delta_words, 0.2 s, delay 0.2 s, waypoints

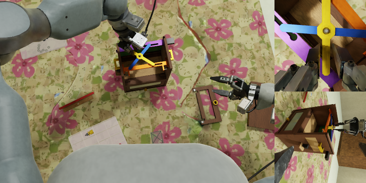R 267 895 262, -89 35 29, -31 -93 18, 101. L -11 952 410, 22 96 -15, -54 -1 -84, 19. Camera 1200, 0 97 26, 100 0 0

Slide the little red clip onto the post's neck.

R right 0 tipaway 0 open 1 L left 5 up 22 away 2 tipaway 0 close 1
